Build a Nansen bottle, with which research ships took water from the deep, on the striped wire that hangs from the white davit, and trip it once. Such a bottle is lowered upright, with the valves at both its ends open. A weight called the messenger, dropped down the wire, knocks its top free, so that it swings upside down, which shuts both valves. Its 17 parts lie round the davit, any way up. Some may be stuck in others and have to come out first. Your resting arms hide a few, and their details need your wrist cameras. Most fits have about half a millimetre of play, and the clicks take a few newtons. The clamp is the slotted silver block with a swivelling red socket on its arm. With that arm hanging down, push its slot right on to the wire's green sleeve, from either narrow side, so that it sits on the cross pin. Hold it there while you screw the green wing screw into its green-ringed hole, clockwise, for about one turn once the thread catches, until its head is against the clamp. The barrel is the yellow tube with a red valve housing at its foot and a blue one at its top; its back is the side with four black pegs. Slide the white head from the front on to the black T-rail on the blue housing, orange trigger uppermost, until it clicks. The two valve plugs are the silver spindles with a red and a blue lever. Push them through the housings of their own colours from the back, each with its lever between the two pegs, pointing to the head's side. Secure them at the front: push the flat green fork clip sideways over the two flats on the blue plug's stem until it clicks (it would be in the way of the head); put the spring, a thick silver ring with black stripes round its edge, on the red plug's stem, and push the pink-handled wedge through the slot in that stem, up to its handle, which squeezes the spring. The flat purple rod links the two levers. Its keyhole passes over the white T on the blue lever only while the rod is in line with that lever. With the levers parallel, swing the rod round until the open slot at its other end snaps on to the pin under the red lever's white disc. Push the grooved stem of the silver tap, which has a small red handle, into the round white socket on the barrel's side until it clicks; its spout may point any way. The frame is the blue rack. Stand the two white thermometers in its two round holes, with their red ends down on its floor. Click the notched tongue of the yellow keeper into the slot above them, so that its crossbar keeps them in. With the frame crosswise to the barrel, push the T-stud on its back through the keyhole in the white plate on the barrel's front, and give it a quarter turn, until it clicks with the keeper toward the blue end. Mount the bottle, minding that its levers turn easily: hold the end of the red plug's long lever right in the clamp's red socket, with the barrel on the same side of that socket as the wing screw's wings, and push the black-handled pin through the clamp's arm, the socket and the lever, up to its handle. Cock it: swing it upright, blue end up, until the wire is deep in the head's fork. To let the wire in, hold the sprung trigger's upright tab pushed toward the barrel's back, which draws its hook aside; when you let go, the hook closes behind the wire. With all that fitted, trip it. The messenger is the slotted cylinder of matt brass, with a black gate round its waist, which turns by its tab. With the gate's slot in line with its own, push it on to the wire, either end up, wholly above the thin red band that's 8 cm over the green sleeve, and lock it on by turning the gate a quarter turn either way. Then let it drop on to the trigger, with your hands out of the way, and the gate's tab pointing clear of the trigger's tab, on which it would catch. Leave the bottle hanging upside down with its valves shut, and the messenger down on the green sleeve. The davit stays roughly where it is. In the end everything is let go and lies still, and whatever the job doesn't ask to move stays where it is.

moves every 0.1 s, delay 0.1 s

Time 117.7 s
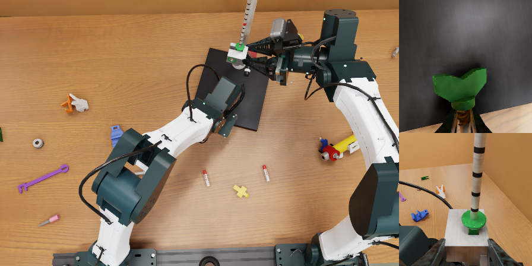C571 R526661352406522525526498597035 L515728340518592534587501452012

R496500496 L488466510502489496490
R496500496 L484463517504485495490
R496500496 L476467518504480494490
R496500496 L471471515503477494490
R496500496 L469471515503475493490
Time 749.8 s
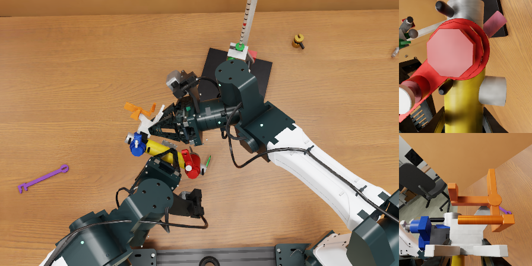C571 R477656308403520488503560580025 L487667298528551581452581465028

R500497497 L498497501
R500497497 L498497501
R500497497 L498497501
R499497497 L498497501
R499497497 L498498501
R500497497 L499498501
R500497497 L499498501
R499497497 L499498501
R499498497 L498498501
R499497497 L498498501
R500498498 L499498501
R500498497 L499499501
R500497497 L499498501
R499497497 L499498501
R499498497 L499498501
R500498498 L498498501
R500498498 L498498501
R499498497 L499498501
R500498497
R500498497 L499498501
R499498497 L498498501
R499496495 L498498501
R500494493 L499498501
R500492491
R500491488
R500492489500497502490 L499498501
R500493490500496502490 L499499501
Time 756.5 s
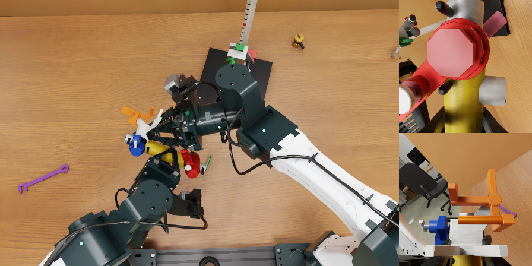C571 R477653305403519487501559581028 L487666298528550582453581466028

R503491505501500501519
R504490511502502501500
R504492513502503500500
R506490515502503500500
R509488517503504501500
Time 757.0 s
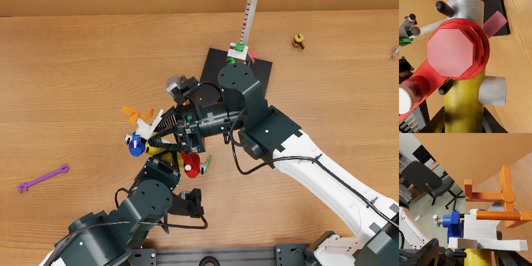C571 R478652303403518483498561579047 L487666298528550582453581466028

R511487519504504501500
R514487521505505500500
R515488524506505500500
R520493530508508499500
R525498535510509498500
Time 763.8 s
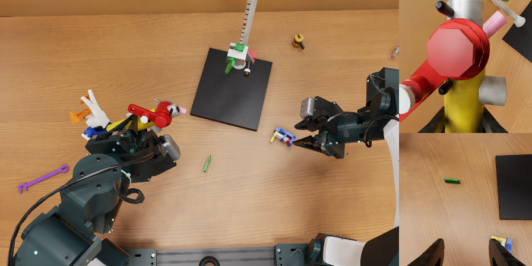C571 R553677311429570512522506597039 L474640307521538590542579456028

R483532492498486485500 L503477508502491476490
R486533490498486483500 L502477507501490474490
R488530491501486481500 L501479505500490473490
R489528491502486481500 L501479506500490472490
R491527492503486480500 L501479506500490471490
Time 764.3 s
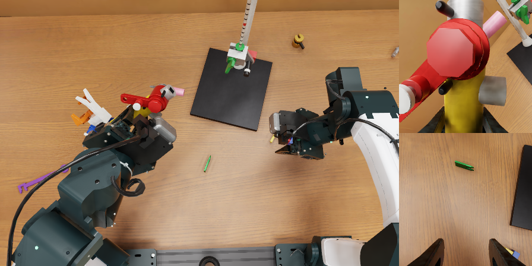C571 R544688308444583498497501600039 L474634310519533592567564463028

R492526493504487480500 L501479505500490471490
R492524494506487481500 L501479505501490471490
R493523494507488481500 L501478505501490470490
R493521494508488481500 L501478505501491470490
R493520495509488481500 L500479505501491471490
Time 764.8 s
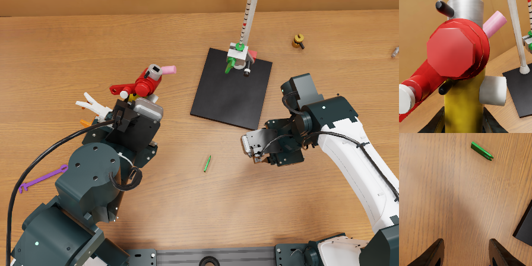C571 R536697304464593496473494596039 L474628312517528595588538473028

R492518496511488482500 L500479505501492471490
R492517497512489483500 L500479505501492471490
R492515497513489483500 L501479505502492470490
R492512498514489484500 L500479505502492470490
R491510498516489485500 L499480505502492470490
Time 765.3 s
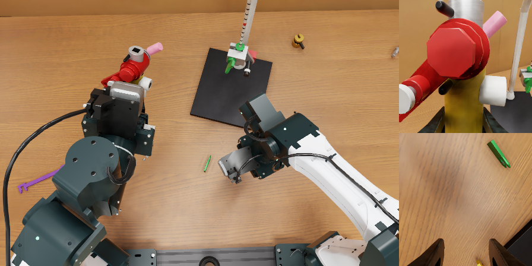C571 R528704301482598506449486585039 L474623315514522596598507484028

R490509498517490485500 L500480505502493470490
R489508498517490486500 L500480505502493471490
R488506500517490486500 L499480504502494471490
R483502505517489487500 L500479504503494470490
R477498509517489487500 L502481504503494470490
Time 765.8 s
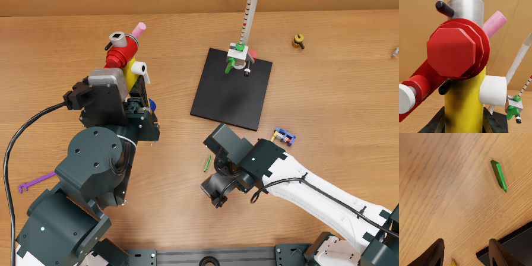C571 R519708297494597523429480568039 L474619318511518598597475494028

R476500509514488485500 L506493507501494471490
R475501508513488483500 L511504509499494473490
R476505507512487482500 L515508508499495473490
R476508506512487483500 L517511508500495473490
R484502509510491489500 L512512505499496481490
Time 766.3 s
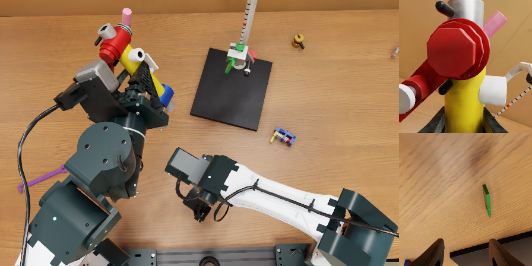C571 R509713296509594534414490550039 L478617321508511599583444499028

R486502510509493492500 L512514504499496483490
R486502512509494494500 L512513503499496484490
R484505510508494494500 L513513503499497484490
R488501509507496497500 L509513503499498489490
R491500510506497498500 L508511502499498490490
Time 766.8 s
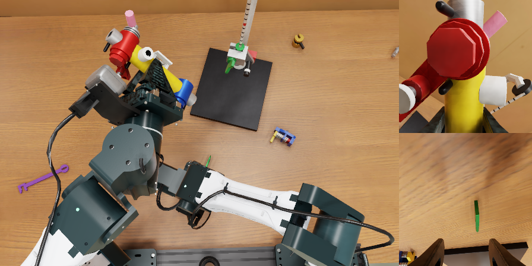C571 R505718296516590540409497542039 L482619322506509599570428502028

R493500510505497498500 L508509501500499491490
R494503508505497497500 L509509501500499491490
R494503507504498497500 L508510500500499493490
R496501508504499498500 L508509500499500494490
R498501509504500499500 L507509500499500495490
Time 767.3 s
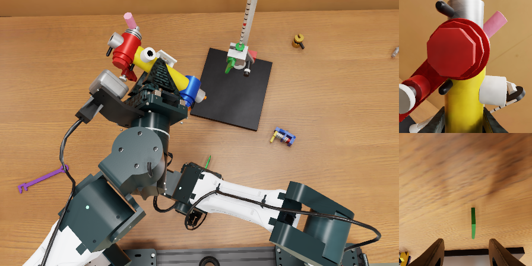C571 R505721297518589542408500539039 L484619322504507600561421503028

R499500510504500500500 L507507501499500495490
R500500509503500499500 L507507501500501497490
R502500508503501498500 L506507501
R503500507503501498500 L505507500
R502499507503501499500 L505509500
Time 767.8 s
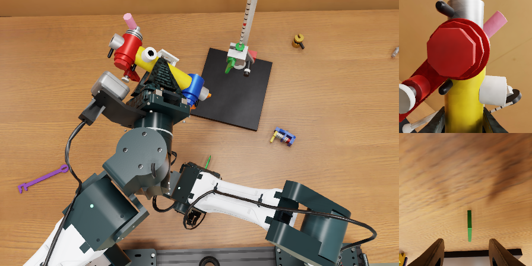C571 R504722298517589543408499538039 L484618322503506600558419503028

R502498507 L505509500
R502498507 L505509500
R502498507 L505508500
R502498507 L505508500
R502498506 L504506499
R502499506 L504505499
R501499505 L504505499
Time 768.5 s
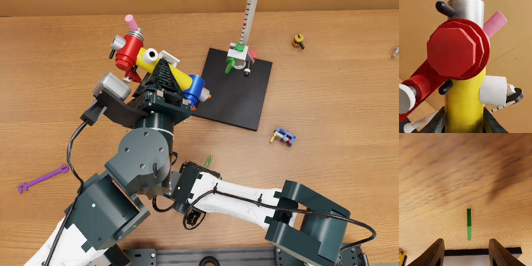C571 R504722298517588544408499538039 L485619322503506600558419503028

R501499504 L504505499
R502500503 L503504499
R502500503 L503504499
R502500503 L503504499
R501500503 L503504499
R502500503 L503504499
R501500503 L503504499
R501500503 L502503499
R501500503
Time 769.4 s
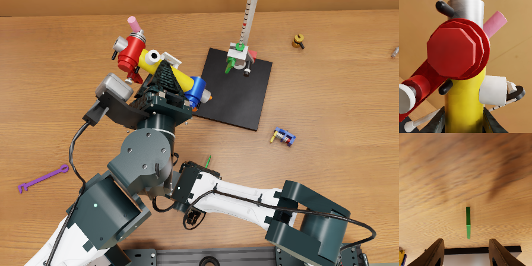C571 R504721298517588545408499538039 L485621322504507600559419503028

R501500503
R501500503 L501498499
R501500503
R500499502
hold
hold
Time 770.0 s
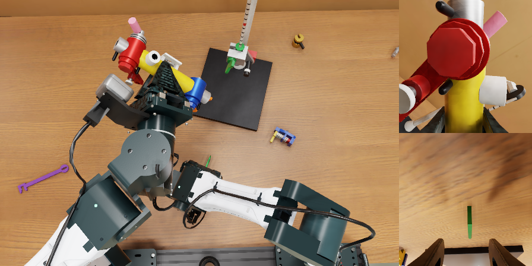C571 R504722299518588545408499539039 L485621322504507600558419503028

hold
R499503500498499501487
R499507500497499501487
R500511501496498501494
R502514500495498501500
R504514499495498500500
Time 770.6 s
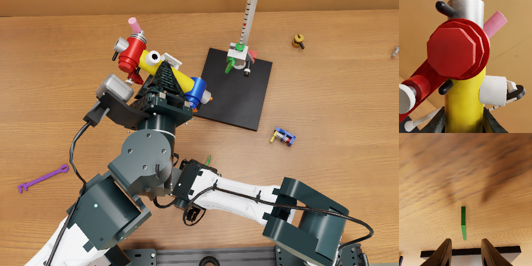C571 R503723301515588545408497538026 L485621322504507600558419503028

R506512496495498499500
R505512496496498499500
R505512497496498499500
R506513498497499498500
R507512498497499498500
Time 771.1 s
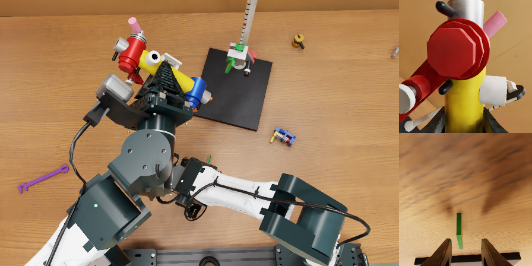C571 R504726303515589544407497537026 L485621322504507600558419503028

R506510497497499499500
R506508497
R505507496
R505506495
R504506494
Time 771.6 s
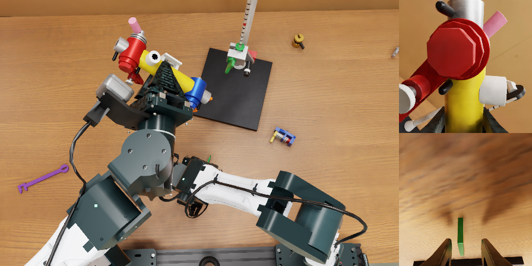C571 R504727303515589544407498536026 L486621322504507600558419503028

R504506494
R504506494
R504506494
R504506494
R504506494
R504506494
R503504495
R501502497
hold
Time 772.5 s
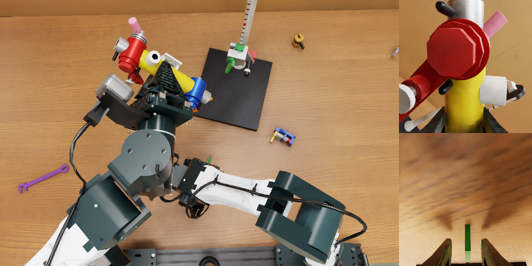C571 R505728302516589542407499536026 L486621322504507600558419503028

hold
hold
R500500499500500500474
R500500499500500499474
R501500499500500499493
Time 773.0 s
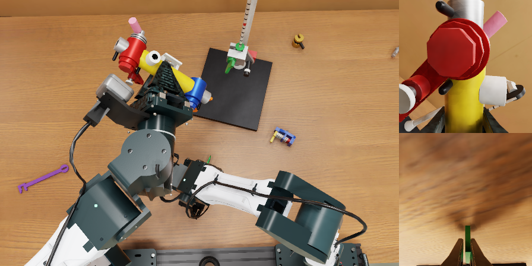C571 R505728302515589542407499536003 L486621322504507600558419503028

R500500500
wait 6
R494490503501500502498
R489480505502500504498
R490477504502501504498
R492475504502501505498
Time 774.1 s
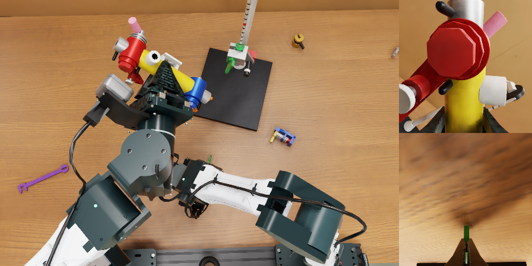C571 R505727302516589542407500536003 L486621322504506600558419503028

R495474503501503507498
R495469504501505509498
R493467507500508513498
R492467509500511516498
R491471511499514520498
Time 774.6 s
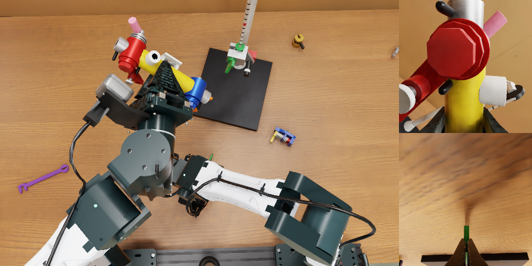C571 R506722303515591539409498541003 L486621322504506600558419503028

R489473512498516524498
R490474512496518525498
R491474510495518525498
R492474508494518525498
R491473508495518525498
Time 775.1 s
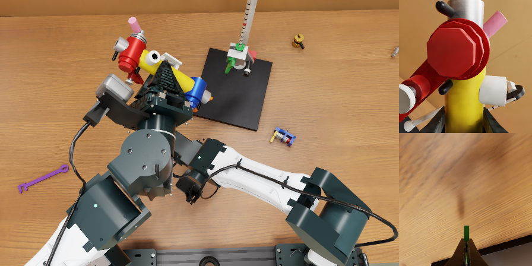C571 R506717307503595530421483560003 L486621322504506600558419503028

R492472508494518525498
R493471507494518525498
R493470507494518525498
R493468507494518525498
R494467507493517525498
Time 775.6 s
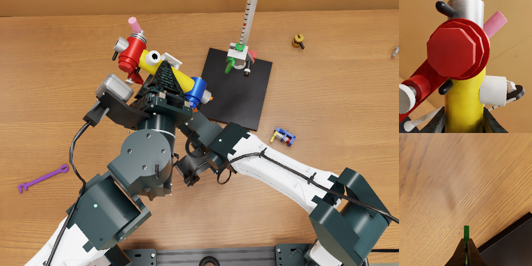C571 R506711312486596524443472577003 L486621322504506600558419503028

R494466507493517526498
R494463508494517526498
R495461507494517526498
R496460506493516527498
R497457507494516527498 L500503501
